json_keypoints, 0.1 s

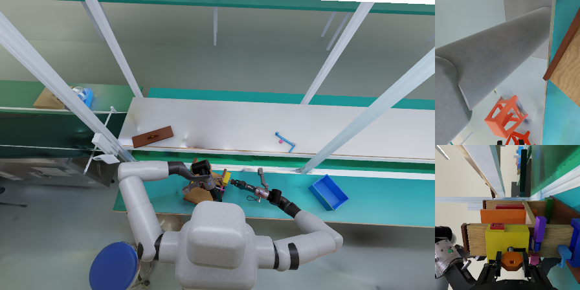R 354 -84 143, 30 95 1, 0 1 -100, 30. L 200 -16 189, -58 -42 -70, 79 -8 -61, 24. Camera 12 8 1196, 49 1 -87, 6 -100 2
{"right": {"points": [318.6, -198.8, 141.7, 354.1, -84.6, 168.0, 354.3, -83.9, 118.5]}, "left": {"points": [269.4, 34.7, 273.2, 217.6, -17.4, 175.7, 182.7, -14.0, 202.5]}}

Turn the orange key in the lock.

{"right": {"points": [318.6, -198.8, 141.7, 354.1, -84.7, 177.2, 354.4, -83.8, 109.3]}, "left": {"points": [269.2, 34.7, 273.3, 218.0, -17.5, 175.5, 182.0, -14.1, 203.0]}}
